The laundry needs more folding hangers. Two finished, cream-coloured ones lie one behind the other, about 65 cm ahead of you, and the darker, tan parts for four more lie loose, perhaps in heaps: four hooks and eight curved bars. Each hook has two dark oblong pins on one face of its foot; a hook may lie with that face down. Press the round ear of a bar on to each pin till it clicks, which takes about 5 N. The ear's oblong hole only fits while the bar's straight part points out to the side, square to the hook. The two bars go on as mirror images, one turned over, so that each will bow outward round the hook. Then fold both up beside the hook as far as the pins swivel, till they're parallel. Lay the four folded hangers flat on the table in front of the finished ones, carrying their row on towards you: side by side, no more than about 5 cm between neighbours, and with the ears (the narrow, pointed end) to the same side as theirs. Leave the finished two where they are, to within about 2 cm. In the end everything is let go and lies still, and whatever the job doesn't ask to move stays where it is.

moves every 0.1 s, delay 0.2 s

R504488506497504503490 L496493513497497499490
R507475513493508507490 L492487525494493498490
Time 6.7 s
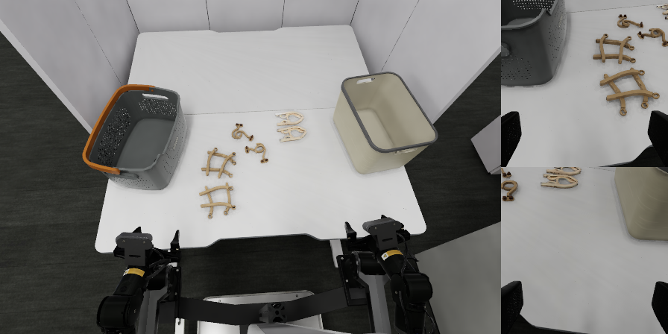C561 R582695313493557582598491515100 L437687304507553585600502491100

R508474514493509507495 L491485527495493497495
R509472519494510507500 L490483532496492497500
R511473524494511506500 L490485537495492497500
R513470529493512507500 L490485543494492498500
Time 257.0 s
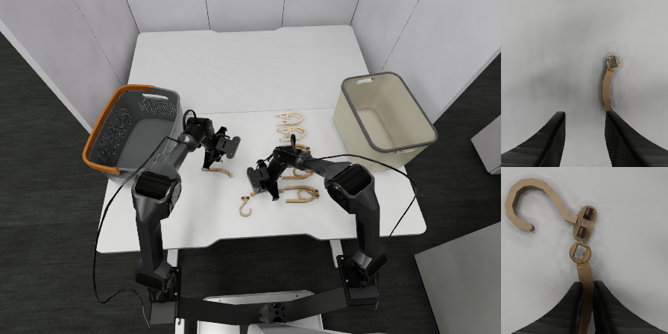C561 R508742357467593487466501594010 L474723384519597513463519409032

R499497499
R499497500
R500497500
R499497500
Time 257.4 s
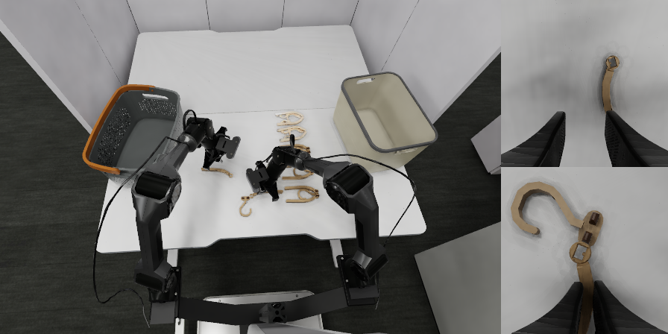C561 R508742356466593485464502593010 L474723384519597513463519409032

R500497500
R500498500
hold
hold
hold
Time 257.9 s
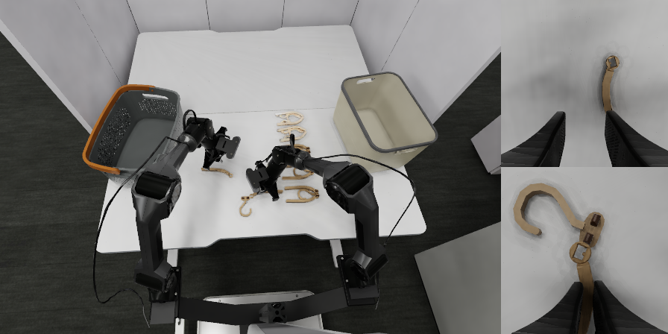C561 R507742356466593484463502593010 L474723384519597513463519409032

R497500500500499499492
R494501501
R492503500501498498492
R493505500501498497492
R494506500501498496492
R496505500500499497492
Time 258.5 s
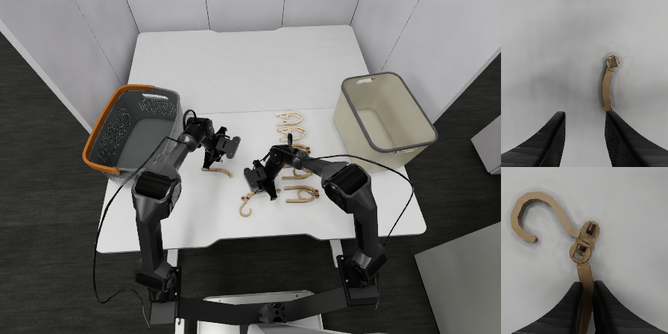C561 R505741356466593485461501592010 L474723384519597513463519409032

R499505500
R501504500
R502504500
R502503500
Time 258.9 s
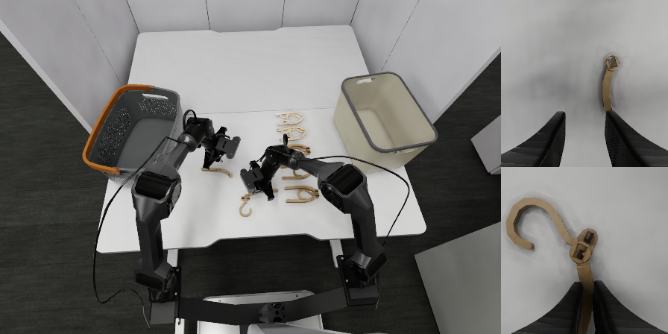C561 R503742356468593484460502592010 L474723384519597513463519409032

R502503500
R501502500
hold
hold
hold
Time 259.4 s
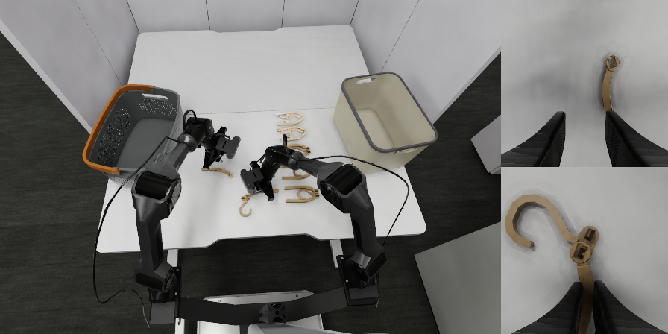C561 R504743356469594484460502592010 L474723384519597513463519409032

hold
R501501500
R502501501
R502502500
R503504499
R503505499
R503507499
R502507500
R501508501
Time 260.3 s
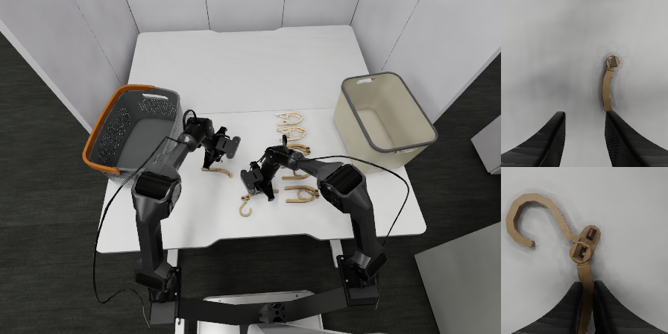C561 R504743355470594484460503592010 L474723384519597513463519409032

R501508502
R500508502
R502511499499501499492
R503516497497501497492
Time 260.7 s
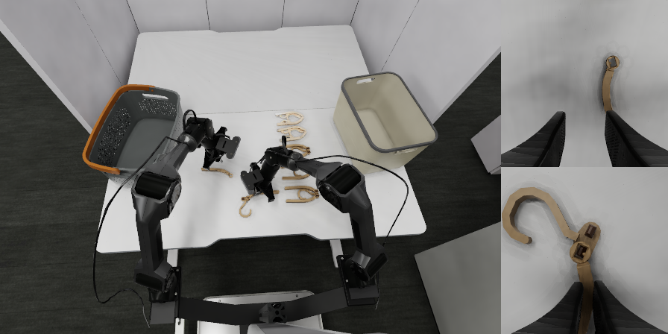C561 R504744355470594484460503591010 L474723384519597513463519409032

R505519495496501496492
R506522493495500496492
R508523492495500496492
R508524491495500496492
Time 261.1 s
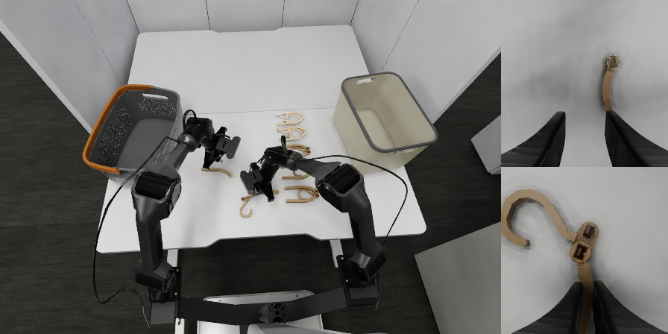C561 R504745355471594483460504592010 L474723384519597513463519409032

R509526491494500495492
R510528490493501495492
R511531488493501494492
R511531488493500495492
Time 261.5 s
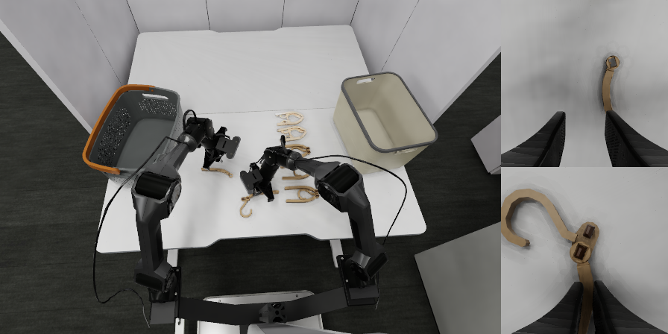C561 R504745355471594481460506591010 L474723384519597513463519409032

R512530488496500495492
R512529488499500495492
R512529487502500494492
R511528488504500495492
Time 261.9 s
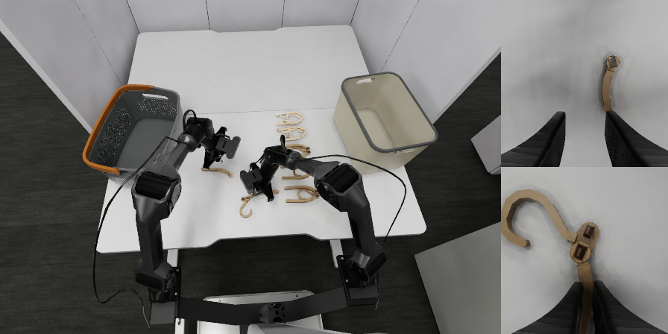C561 R504745355471594481460506592010 L474723384519597513463519409032

R511528489502499495492
R511528489499499495492
R511528489498499495492
R511528489498499494492
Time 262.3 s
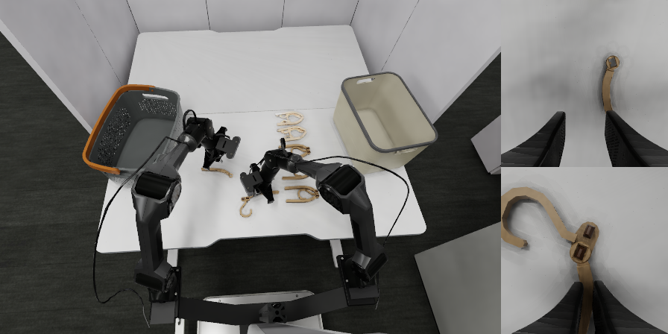C561 R504745355470595487461500592009 L474723384519597513463519409032

R511528489497499494492
R511528489497499494492
R511528489497499494492
R511528488497499494492
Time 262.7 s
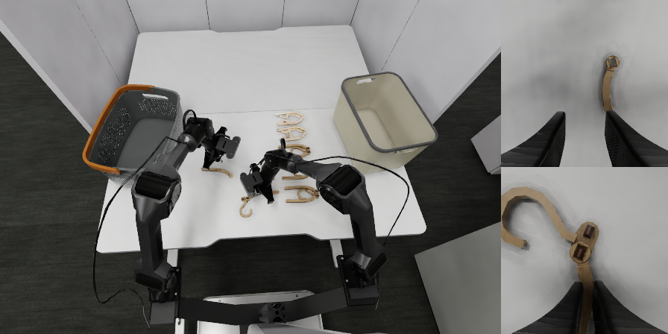C561 R504745355470595487461500592009 L474723384519597513463519409032

R508521492495499497492
R505515497493500501492
R503508499495500502492
R499501503498500502492
R500502501499500501516
R500503502500500501516
R500503501500500501512
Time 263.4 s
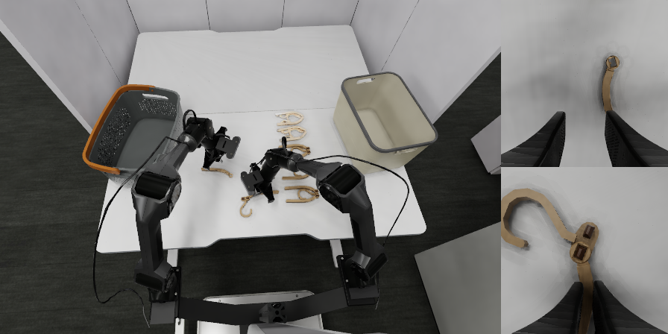C561 R504745355469594485460502592011 L474723384519597513463519409032

R500502502
hold
hold
hold
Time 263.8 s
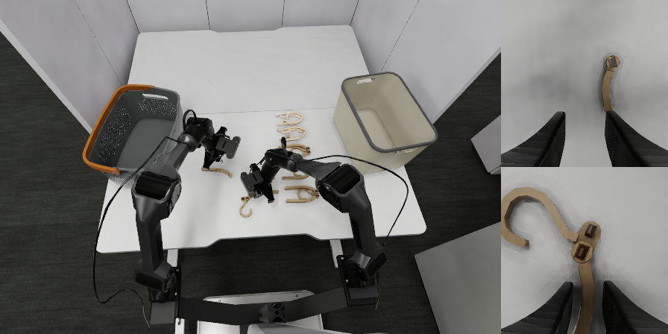C561 R504746355469594484459502591024 L474723384519597513463519409032

hold
R501488500
R501475499
R506464506501503500500
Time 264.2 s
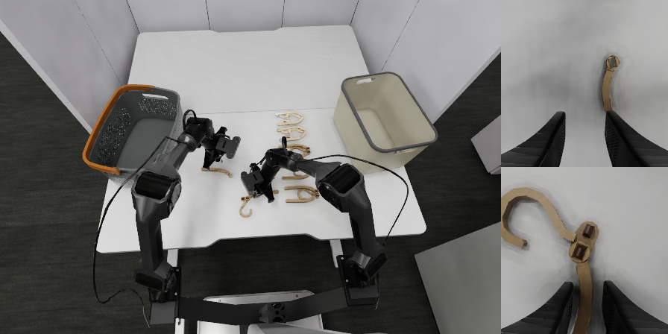C561 R504746356468594484460502591024 L474723384519597513463519409032

R511456513502504501500
R512463515503504501500
R518468520504506501500 L500509499498500500500
R521473522504507501500 L499516497497500501500
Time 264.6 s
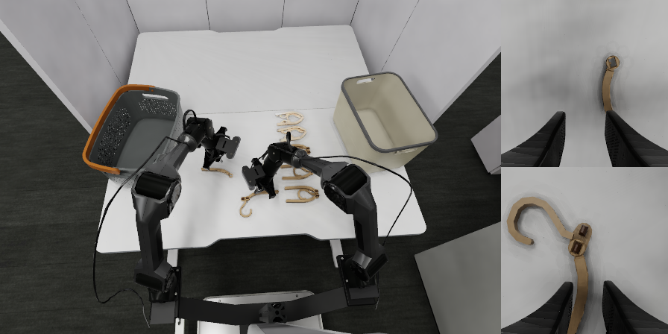C561 R505737358467593486462501593024 L474723384519597513463519409032

R523475523504508502500 L499521496495500502500
R518479518504506501500 L499522496495500502500
R515482515504505501500 L498525495494500502500
R513485513503504501500 L498524495495500502500
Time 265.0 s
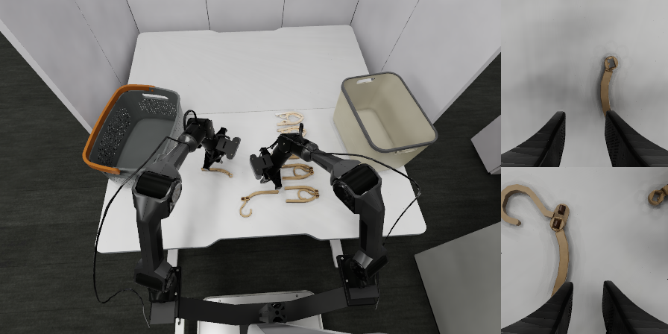C561 R511731365464593492470497595024 L474725383518598511463517409032

R512487512503504501500 L498523495495500502500
R511488511503503500500 L498521495495500502500
R509488510503503500500 L499519496495500502500
R507488508503502501500 L499518496496500501500
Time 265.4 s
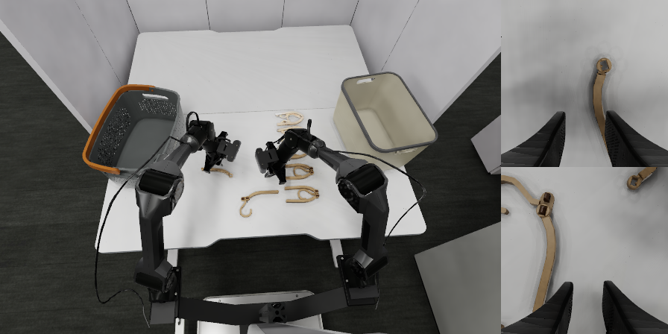C561 R514728369462592495475495597024 L474729382517598507463513408032

R507488508503502501500 L499516497496500501500
R507488509503502500500 L499515498497500501500
R507489508503502500500 L499516497497500501500
R505490506503502500500 L499513498
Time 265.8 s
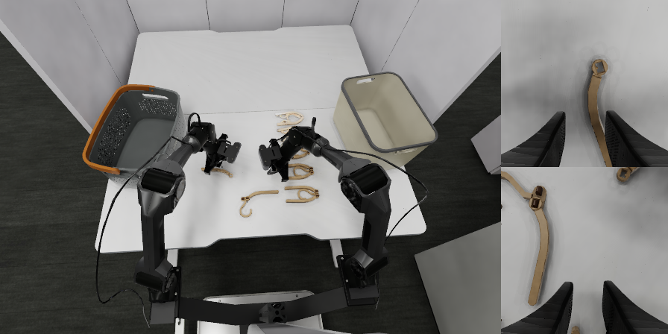C561 R517727371462592497478494597024 L474733382516599505462510408032

R503491504 L499511498
R502492503 L499509498
R502493502 L499509498
R502493502 L499509498
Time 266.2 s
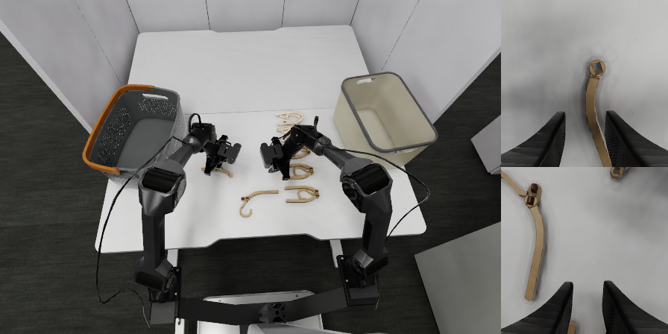C561 R518726372461592499479493598024 L474734381516599503462509408032

R502493502 L499508498
R501494502 L500505499
R500496501 L500502500
R500498501
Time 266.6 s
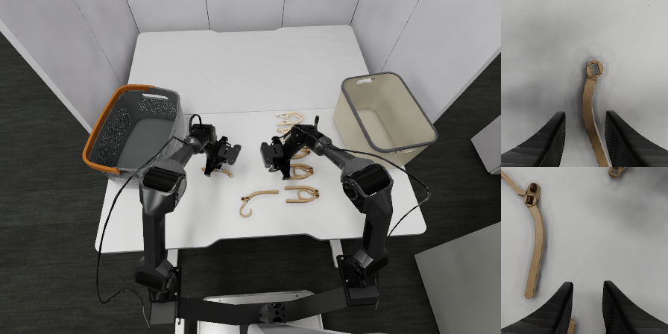C561 R518725373461592500479492598024 L473736381515599502462508408032

hold
hold
hold
R505510491497504503476 L502511500
R511522483493509505476 L503522501500499501500
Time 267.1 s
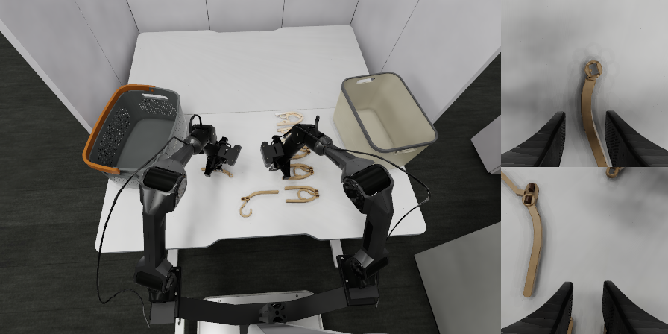C561 R518724373461592500480491597024 L473736381515599502462508408032

R510522483493509505490 L503522500
R511526482493512505500 L502520499
R511527480493514505500 L502516499
R511525481494513505500 L503513499
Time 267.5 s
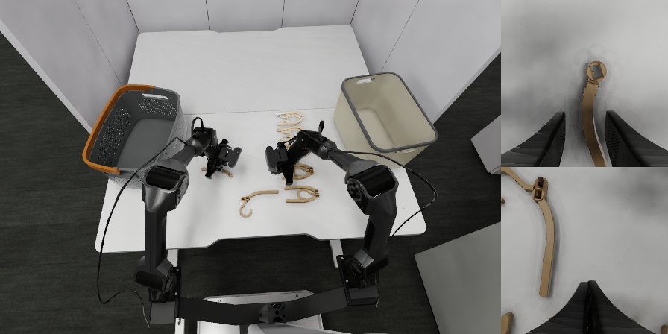C561 R522729368459591498488497599000 L473742381515599502463508407032

R507516489496508503500 L503510499
R502507496499504502500 L503508498
R500502499 L503505498
R500502498 L503503498
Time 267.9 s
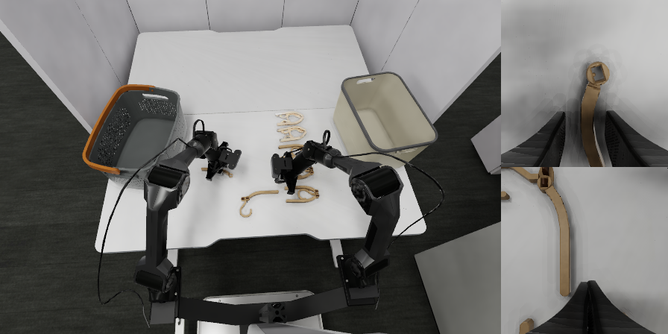C561 R525736364456590498499502600000 L473746381515599502464508407032

R500503497 L503501498
R500503497 L504501498
R500502498 L503500498
L503500498
